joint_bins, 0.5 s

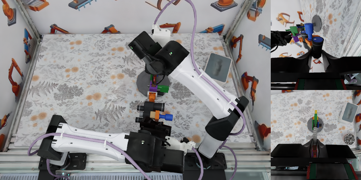R joints 50 98 115 -79 38 48, 300 -88 300, 71 -12 -70, -14 -99 3, 15. L joints -100 105 105 -77 -54 8, 80 -53 260, 76 -27 -59, -61 4 -79, 37. Camera -177 -3 948, 50 -1 -87, 0 -100 1

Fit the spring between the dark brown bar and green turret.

132 122 117 137 135 128 0 129 127 126 130 128 129 0
